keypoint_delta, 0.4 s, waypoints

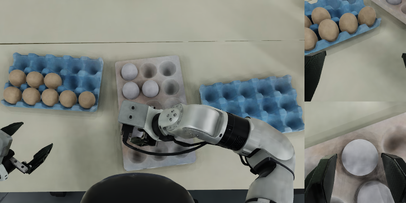R -39 678 181, -57 81 12, 23 2 97, 47. L -255 624 151, 49 47 73, 83 -1 -55, 81. Camera 725, 0 94 35, 100 0 0

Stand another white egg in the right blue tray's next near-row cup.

R500500500504501522494499481 L500500500503500498496500503
